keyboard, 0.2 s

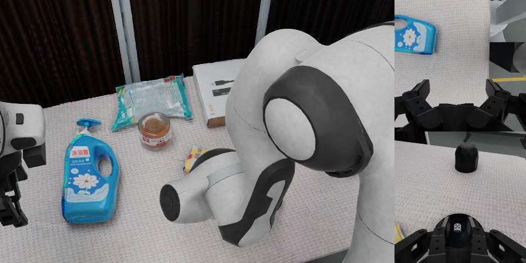R 172 915 542, 69 59 42, 52 0 -85, 28. L -300 653 374, 2 100 -3, 25 -3 -97, 85. Camera 949, 0 78 62, 100 0 0

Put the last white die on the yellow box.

R> f1
